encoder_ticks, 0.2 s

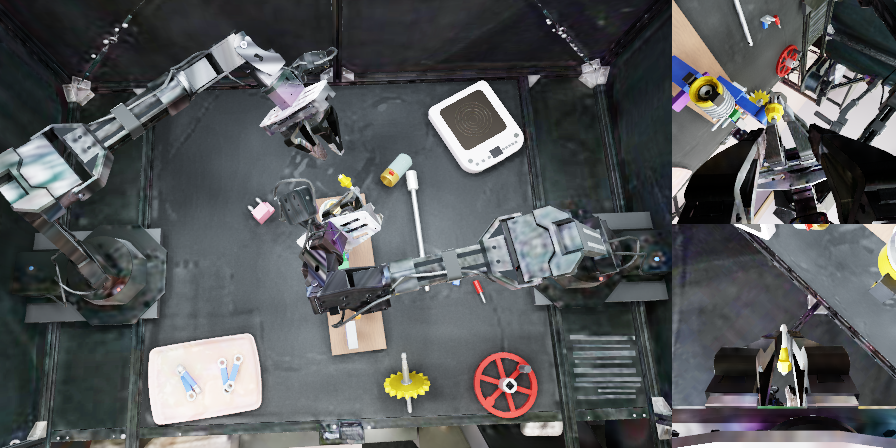R joints 10 36 -30 -57 111 62, 94 -15 228, 84 -27 -47, -14 73 -67, 3. L joints 41 12 -4 -56 79 -19, 157 24 278, -54 -62 -57, -6 -65 76, 31. Camera -158 24 1053, 23 -1 -97, -4 -100 0
2158,2452,1712,1394,3309,2755,3,2512,2180,1999,1407,2944,1828,31

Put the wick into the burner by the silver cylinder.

2149,2474,1648,1359,3333,2708,0,2524,2171,2007,1405,2957,1791,31
